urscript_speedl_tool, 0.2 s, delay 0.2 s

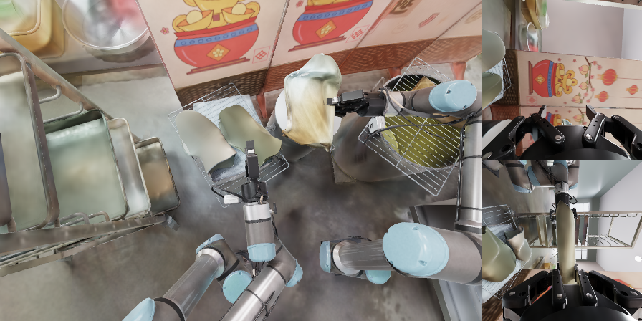R 296 596 314, -100 6 0, -6 -100 0, 29. L 59 609 185, -11 -6 99, -5 -100 -6, 88. Camera 1302, 6 97 22, 100 -6 0

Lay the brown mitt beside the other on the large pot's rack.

speedl(in_tool([0.000, 0.000, 0.000, 0.00, 0.00, 0.00]), a=5) # right
rq_move(255) # right
speedl(in_tool([-0.003, 0.000, -0.001, 0.00, 0.00, 0.00]), a=5) # left
rq_move(0) # left
